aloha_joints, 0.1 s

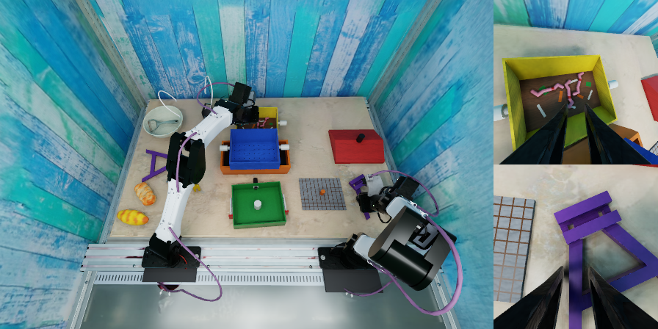R joints -39 71 22 -18 -21 -41, 217 -405 14, 50 4 -86, 10 -99 1, 32. L joints -26 139 124 -34 9 -21, 555 12 100, 50 -42 -76, -23 -91 34, 24. Camera -108 22 852, 49 3 -87, 1 -100 -2
[-0.450, 2.428, 2.159, -0.600, 0.156, -0.365, 0.27, -0.687, 1.245, 0.385, -0.310, -0.364, -0.716, 0.35]

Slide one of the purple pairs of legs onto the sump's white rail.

[-0.450, 2.433, 2.168, -0.600, 0.158, -0.359, 0.27, -0.686, 1.246, 0.385, -0.310, -0.366, -0.715, 0.00]
